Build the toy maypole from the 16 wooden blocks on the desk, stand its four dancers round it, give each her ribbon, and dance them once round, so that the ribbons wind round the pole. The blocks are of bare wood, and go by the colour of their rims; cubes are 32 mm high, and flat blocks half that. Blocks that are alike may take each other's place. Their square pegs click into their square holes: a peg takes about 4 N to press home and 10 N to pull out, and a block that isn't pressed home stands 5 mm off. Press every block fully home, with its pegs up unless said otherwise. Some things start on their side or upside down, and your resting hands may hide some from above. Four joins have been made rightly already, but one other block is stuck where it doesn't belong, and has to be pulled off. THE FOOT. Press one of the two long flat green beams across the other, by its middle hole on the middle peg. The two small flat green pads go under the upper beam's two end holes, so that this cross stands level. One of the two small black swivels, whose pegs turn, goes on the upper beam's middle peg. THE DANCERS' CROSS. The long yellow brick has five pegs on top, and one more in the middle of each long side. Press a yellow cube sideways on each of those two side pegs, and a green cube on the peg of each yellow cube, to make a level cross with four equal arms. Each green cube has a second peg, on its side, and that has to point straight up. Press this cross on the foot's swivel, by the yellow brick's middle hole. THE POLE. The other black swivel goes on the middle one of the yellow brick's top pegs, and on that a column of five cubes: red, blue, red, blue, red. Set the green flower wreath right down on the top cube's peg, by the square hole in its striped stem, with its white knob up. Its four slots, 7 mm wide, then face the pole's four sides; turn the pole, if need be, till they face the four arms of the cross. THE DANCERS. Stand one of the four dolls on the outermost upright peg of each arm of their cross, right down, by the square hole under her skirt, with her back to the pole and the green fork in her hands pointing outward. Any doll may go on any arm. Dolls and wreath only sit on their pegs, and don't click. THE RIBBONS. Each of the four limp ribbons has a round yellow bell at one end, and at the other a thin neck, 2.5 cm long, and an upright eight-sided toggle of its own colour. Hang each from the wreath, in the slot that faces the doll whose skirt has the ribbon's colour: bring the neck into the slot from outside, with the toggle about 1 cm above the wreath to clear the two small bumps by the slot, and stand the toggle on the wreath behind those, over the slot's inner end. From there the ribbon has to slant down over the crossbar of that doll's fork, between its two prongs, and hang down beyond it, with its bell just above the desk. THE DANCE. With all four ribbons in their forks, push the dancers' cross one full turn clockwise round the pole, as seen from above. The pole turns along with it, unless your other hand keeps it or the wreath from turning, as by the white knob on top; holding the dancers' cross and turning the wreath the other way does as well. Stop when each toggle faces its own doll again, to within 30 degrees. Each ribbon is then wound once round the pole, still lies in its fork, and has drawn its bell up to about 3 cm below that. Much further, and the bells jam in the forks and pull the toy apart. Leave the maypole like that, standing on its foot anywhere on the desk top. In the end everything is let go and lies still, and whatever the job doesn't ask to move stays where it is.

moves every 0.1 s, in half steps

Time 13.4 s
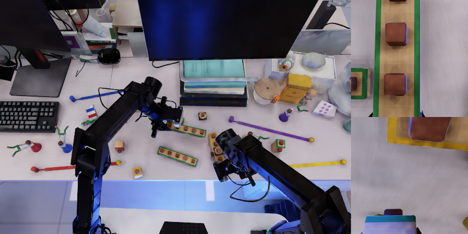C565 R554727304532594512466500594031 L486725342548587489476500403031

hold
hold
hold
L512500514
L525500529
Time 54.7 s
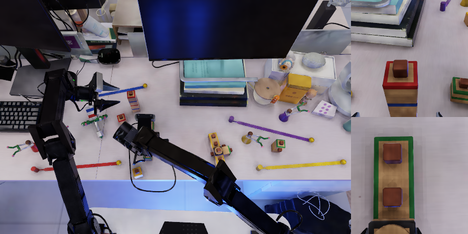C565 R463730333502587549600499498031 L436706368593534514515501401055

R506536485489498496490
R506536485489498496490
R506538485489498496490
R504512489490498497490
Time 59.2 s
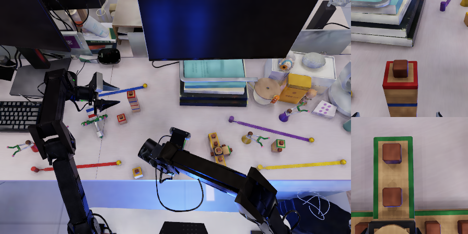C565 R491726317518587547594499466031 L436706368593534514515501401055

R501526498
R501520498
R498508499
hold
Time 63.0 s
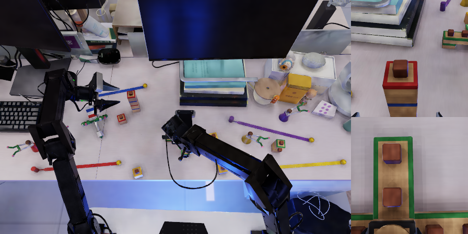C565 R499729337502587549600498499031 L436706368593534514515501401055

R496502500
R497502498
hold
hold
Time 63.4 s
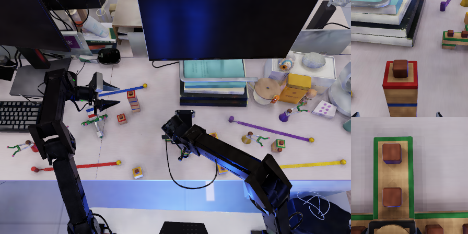C565 R499729337502587550600499499031 L436706368593534514515501401055

R498500499500498500525
R498500499498498499525
R500500500500500500517
hold
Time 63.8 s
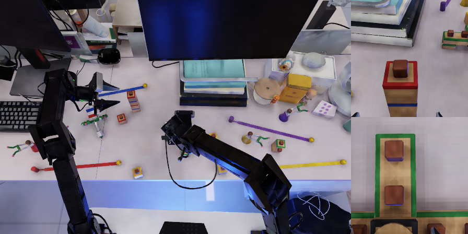C565 R498730336501587549600499500054 L436706368593534514515501401055

hold
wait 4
R502478489
R502458478
R513434454498498499500
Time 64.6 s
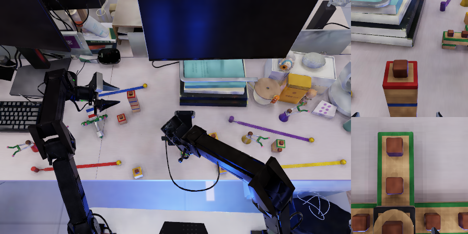C565 R499725333501587549600499500054 L436706368593534514515501401055

R525424438497496498500
R561454432490490497500
R588492429486486496500
R601518432483482497500
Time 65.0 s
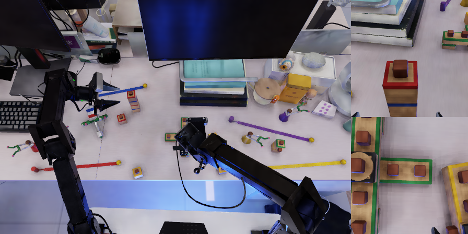C565 R512717321500590544600498506054 L436706368593534514515501401055

R593520436484480500500
R587526440486478501500
R585532439486478501500
R561526455488482500505
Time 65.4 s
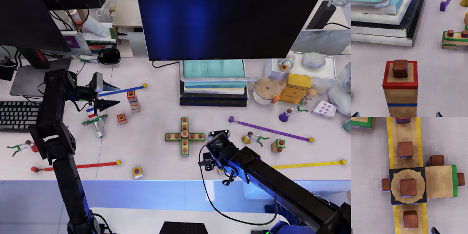C565 R530722309496593536599498516055 L436706368593534514515501401055

R532514473493486500505
R510506487497492501500
R501504494
hold
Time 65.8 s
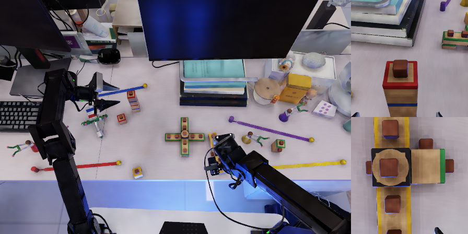C565 R533723307495594534598498520059 L436706368593534514515501401055

hold
hold
hold
R497516505
R496532511
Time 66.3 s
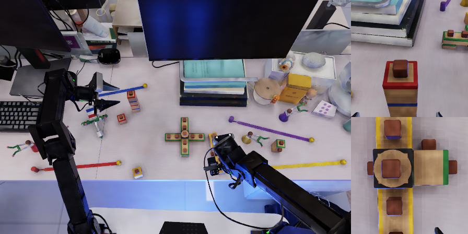C565 R533725307494594534598499521059 L436706368593534514515501401055

R493556519
R493572528
R493556524
R492534518
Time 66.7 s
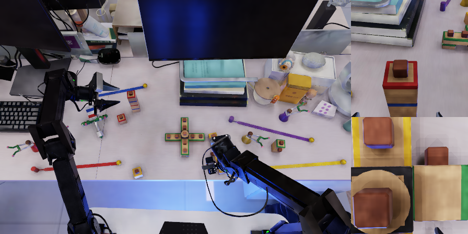C565 R532736311494594533598499521059 L436706368593534514515501401055

R494514510
R498506503
hold
hold
hold
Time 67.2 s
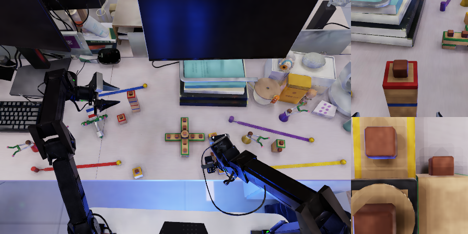C565 R532737312494594534598499521059 L436706368593534514515501401055

R500502500497500501460 L510484487513506501500
R500502500499500502460 L519468476527510502500
R498500499500500500473 L536460454552516503500
R500500500500500500488 L550462439571522502500
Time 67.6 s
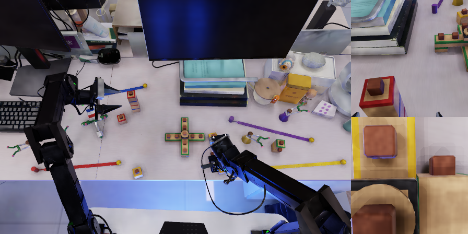C565 R532738311493594533598500521031 L441703360594532514508519402055

R500500500500500500488 L557476434580524503500
R500500500500500500488 L557486434582524502500
R500474500501498498490 L556488433584524503500
R500446500499496497490 L557488431585524501500
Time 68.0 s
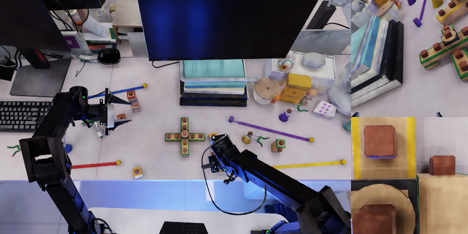C565 R532735311494594533598499521031 L453701345596527512493562422055

R497428501501468491490 L557488431583524500500
R493428500500442484490 L558486432583522498500
R481446496501426479490 L558484432581522497500
R472460497500422481490 L557480434582522495500
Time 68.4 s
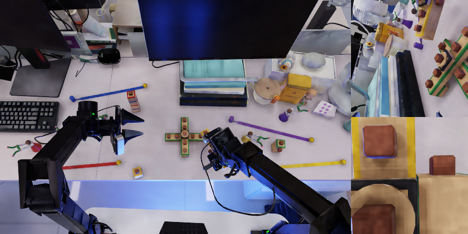C565 R529723312491595531584490553031 L464700330598520509485591462055

R463468497500420484490 L556478433580524494500
R461472500500420484490 L556478433581524492500
R459474499502420485490 L555480435580522491500
R459472499503418488490 L553480438581522489500
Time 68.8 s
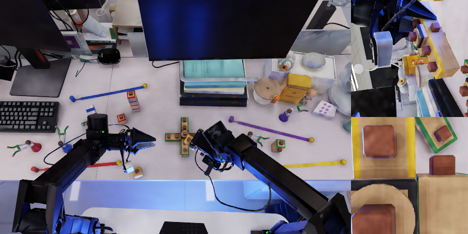C565 R522718312487596526547483587031 L475698315599512501488599511055

R459470499503418488490 L537480461561514492500
R459470499504418489490 L521484480542508495500
R460470497505418491490 L508490495522502499500
R461468496504418493490 L503496502512500500500
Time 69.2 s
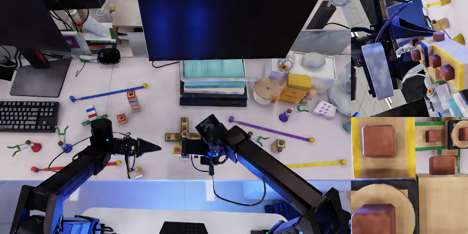C565 R514712313482596520498479598031 L479696310600509497492594533055

R461466496506418494490 L500498504
R462464494508418495490 L500498504
R462464494506418497490 L500498504
R462464494506418497490 L501498505
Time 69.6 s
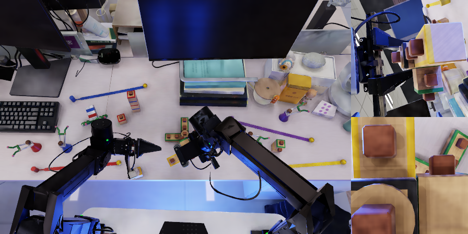C565 R508706314476596515450475583031 L479696310600509497492594535055

R465466493505418496490 L501498505
R464466490505418496490 L500498504
R474474489503438499490
R484482488500458500490
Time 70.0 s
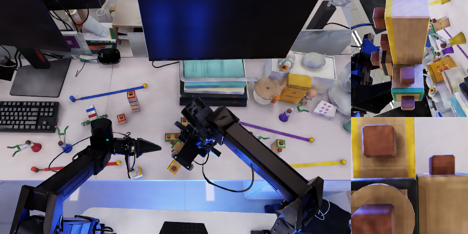C565 R502700315474596508419474553031 L479695311600509497492593535055

R493492489497480501490
R496496491497490501490
R496498491
R495496492
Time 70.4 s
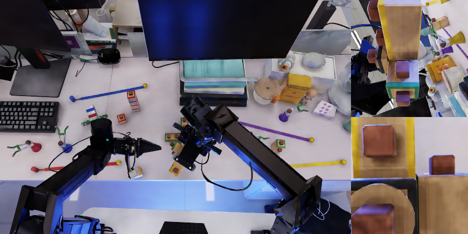C565 R502700314475597506416475548031 L479695311600509498492593535055

R495496492
R497496494
R496498495
R498498496
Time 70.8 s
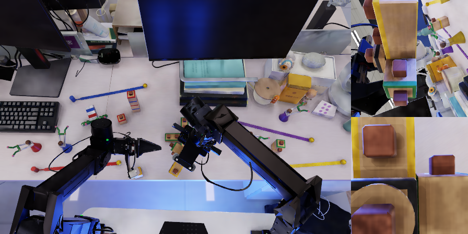C565 R501700314474596505416475548031 L479695311600509498492593536055

hold
hold
hold
L517502498
L534502497498498499500
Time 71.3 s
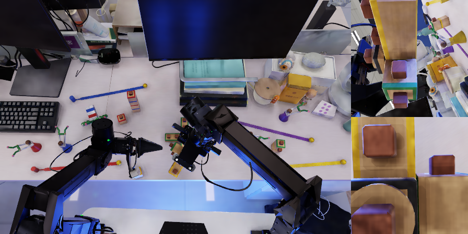C565 R501700313474596505416475548031 L481695311600509497492593536055

L562506497498496499500
L579506500498494499500
L561504503498494499500
L536502505
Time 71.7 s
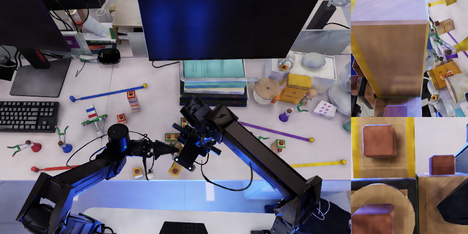C565 R501700313474596505416475548031 L493697310600509499492593536055

L515502506
L505500503
hold
hold
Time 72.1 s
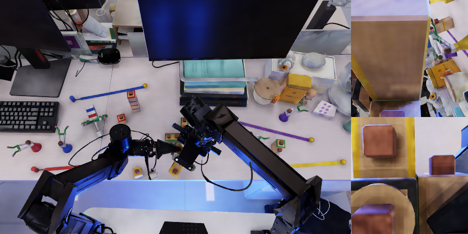C565 R501700313474596505416475548031 L494697310600509500492593535055

L499500502500500500464
L499500502500500500464
L500500500500500500477
L501502498500500500488
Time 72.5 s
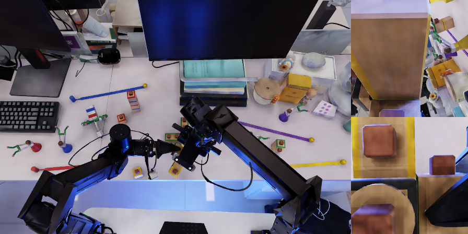C565 R501700313474596505416475548031 L494697310600509500492593535031

L500502500500500500489
L500500500500500500489
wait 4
R505504499498502499490 L496500507500496500490
R513506498498502496490 L494498515503494499490
R518508497497502494490 L492496518503492499490
R525510494496504491490 L489496523504490500490
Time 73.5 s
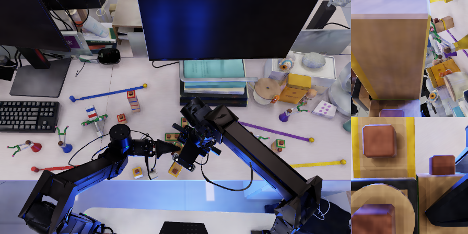C565 R501700314473596505416474548031 L494697311600509500492593535031

R527512490494504490490 L486494527504488500490
R532514489492504486490 L484494530504488500490
R536516486493502484490 L483494532504486500490
R542516483493502484490 L482494534504486500490
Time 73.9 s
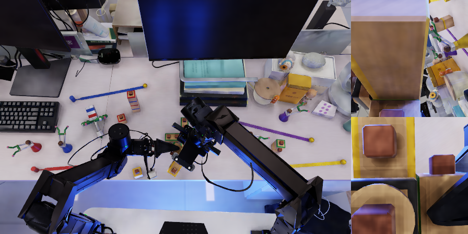C565 R500700314471595506417471548031 L493697311600509500492593535031

R543516481493502484490 L479494532504488500490
R544516480493502484490 L478492529504490500490
R545514478495500485490 L477492524502494501490
R545510478497500489490 L474490520500496500490
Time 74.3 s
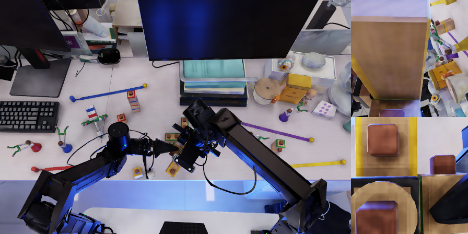C565 R500700313466594507419467548032 L492696310600509496493593536031

R546510481498498487490 L474490517497496501490
R549512485496498484490 L476494521497494501490
R549516487496500479490 L479498525497490501490
R552516487494500478490 L480498526497490501490
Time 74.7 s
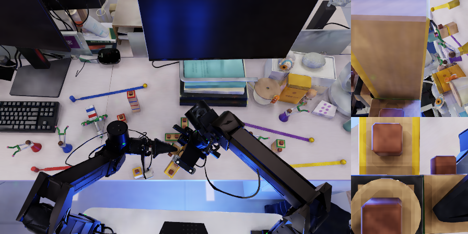C565 R499699312463592507420464547032 L492695309599508494494593537031

R554516488495500476490 L480498526497488501490
R554516488495500476490 L480498526497488501490
R554518488495500476490 L480498526497488501490
R554518488495500476490 L480498526497488501490
R553516489495500476490 L482498527497488501490
R553522480492500474490 L481498533499486502490
R555526474488500472490 L480496537502482501490
R557528471487500471490 L480494542504480500490
R557528466485500470490 L481494544506480501490
R560530466485500470490 L480494546506478501490
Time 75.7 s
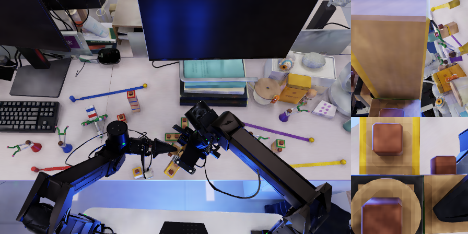C565 R499699312463592508420464547032 L492695309599508494495593537031

R562532465483500469490 L480494546506478501490
R566534462483500467490 L479494551506476501490
R572536461482500464490 L477494554506474501490
R572536461484500465490 L477494554506476501490
R570536460483500467490 L477494554506476501490
R570534460481500466490 L477492554506474501490
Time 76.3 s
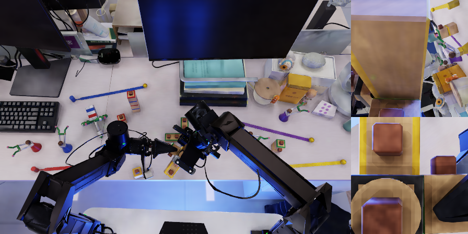C565 R499699312463592508420464547032 L492696309599508494495593538031

R570532460482498464490 L477490554506474501490
R570532460482498464490 L477490554506474501490
R570534460481500466490 L476492553505474503490
R570534460483500467490 L476494553505474503490
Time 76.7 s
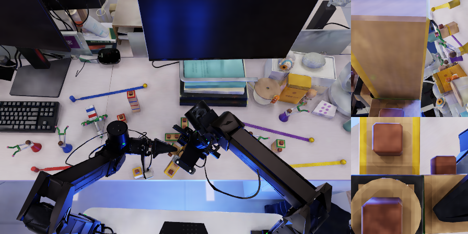C565 R499699312463593508420464547032 L492695309599508494495592538031

R570534460483498467490 L477494554505474503490
R572534461482498464490 L477492554506474501490
R571534463482500464490 L477492554506474501490
R574536460480500463490 L476492556506474501490
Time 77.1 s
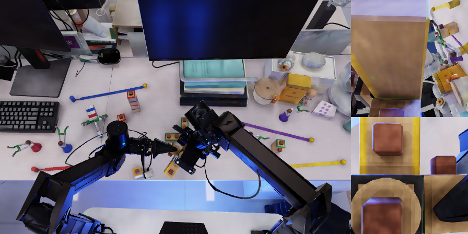C565 R499699312463593508420464547032 L492695309599508494495592538031

R578540458478502462490 L475494557508472502490
R579540456478502462490 L477492558508472502490
R582542455477502461490 L476492560508472502490
R583542454478504459490 L475492562510470503490
R586544453476504458490 L475492562511470502490
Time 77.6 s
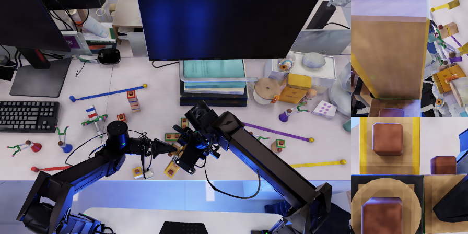C565 R499699312463592508420464548032 L492696309599508494495593538031

R590544453475504455490 L476492565511470502490
R592546450475504455490 L475490566513468501490
R592546450475504455490 L475490566512468503490
R591544452475504455490 L475488566512468503490
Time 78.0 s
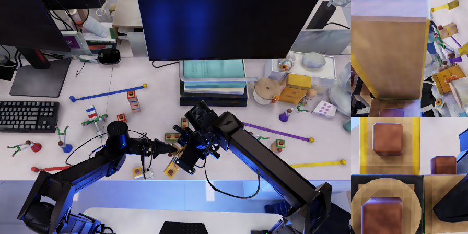C565 R499699312463593507420464548032 L492696309599508493495593537031

R591542452475504455490 L475488566512468503490
R591542452475504455490 L475488566512468503490
R591542452475504455490 L475488566512468503490
R591542452475504455490 L475488566512468503490
R591542452475504455490 L475488566512468503490
R591542452475504455490 L475488566512468503490
R593544448474502454490 L476486569513468501490
R593546445475502453490 L476486569513468501490
R594548444475500453490 L477484567515468502490
R594548444475500453490 L477484567515468502490
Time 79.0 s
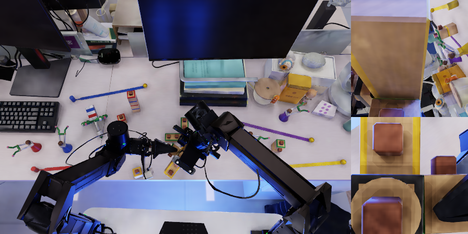C565 R500700312464593507420465548032 L491696310599508494494592538031

R592548443475500453490 L476484569515468502490
R587546442474500454490 L478482566513468501490
R520510486493498489490 L497490512505494499490
R502502504 L503500495
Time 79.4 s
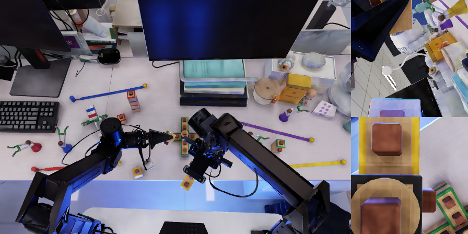C565 R512706303484599494415489551032 L488694320599509511487589543031

R502502504 L500502496
R502502504 L500502496
R502502504 L500502496
hold
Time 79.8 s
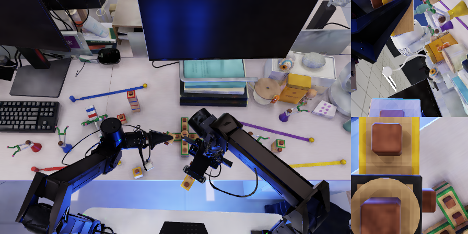C565 R512706303485599494415490551032 L488694319599509510488589543031

hold
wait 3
R500498504503514499490 L500502500491490507490
R501498510503530499490 L497502501481482512490
R504498514506554501490 L474518494471468529490
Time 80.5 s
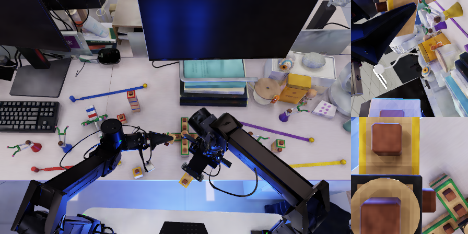C565 R512707305485599498421489560032 L487693319598515516480591535031

R505498515508570502490 L448536486466458542490
R503496518510580503490 L429554475464454553490
R501498522509582505490 L419566468464454558490
R501500522507582509490 L414566465471456562490
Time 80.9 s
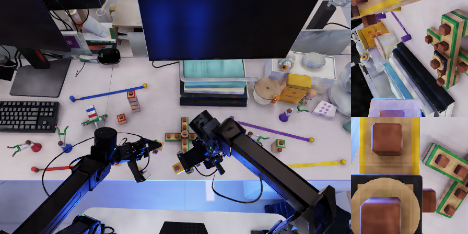C565 R513707308486599510458485589032 L475701313580549535446584506031

R500500523507582509490 L414560465476460565490
R498502522507582511490 L416552469485464568490
R498504522508582514490 L416550469491466571490
R497506524509580517490 L418546470499470573490
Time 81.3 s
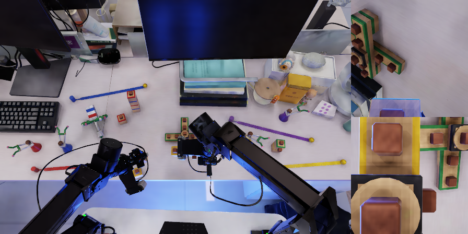C565 R514708312489597520507480598032 L460711307543580543416553486031

R496506526508580518490 L418542473502472575490
R495506527509580519490 L419538476505474575490
R495508527509582519490 L416534476505474575490
R495510527508582521490 L436522483504480556490
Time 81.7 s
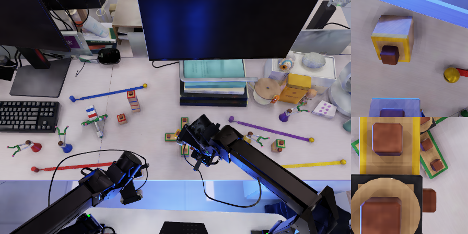C565 R513710316491595529554480581032 L448718301498588547404512474031

R495514527508580521490 L454510491504486537490
R495520527507580523490 L475502499505492519490
R494520529509580524490 L486498501503496511490
R494520529510580527490 L490498501501498505490
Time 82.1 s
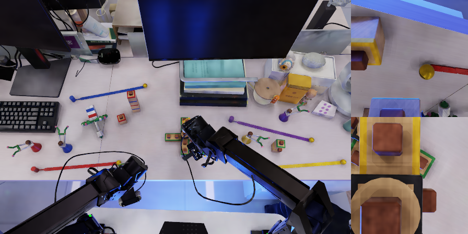C565 R513715320495593536588488545032 L444719300487587548405502470031

R494522529510580527490 L490498501501498505490
R497514524509560519490 L492496502
R498508520509540512490 L492496502
R497500512506520506490 L495498501
